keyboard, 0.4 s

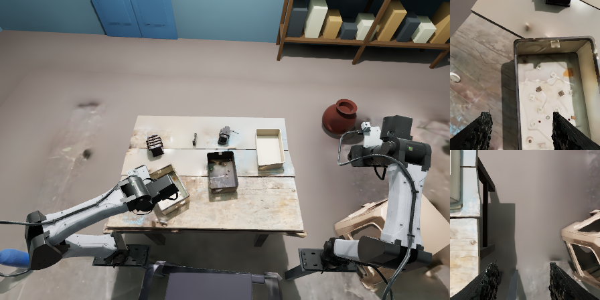R 445 686 415, 3 88 48, 100 -1 -3, 39. L -292 818 358, -28 77 57, 89 -2 46, 46. Camera 990, 0 84 54, 100 0 0

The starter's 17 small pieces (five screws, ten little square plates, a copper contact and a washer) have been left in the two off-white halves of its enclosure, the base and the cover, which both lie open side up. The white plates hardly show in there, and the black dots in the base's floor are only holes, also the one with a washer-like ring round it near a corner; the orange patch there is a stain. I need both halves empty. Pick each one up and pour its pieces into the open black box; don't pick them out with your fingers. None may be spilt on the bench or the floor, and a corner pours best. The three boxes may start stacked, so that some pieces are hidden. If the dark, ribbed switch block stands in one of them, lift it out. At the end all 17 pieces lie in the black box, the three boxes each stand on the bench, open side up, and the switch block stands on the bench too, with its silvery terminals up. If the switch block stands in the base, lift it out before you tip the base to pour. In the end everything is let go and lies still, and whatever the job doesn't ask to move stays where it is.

R> d1 w1 L> d13 f19 s11 i1 q1 j1 x1
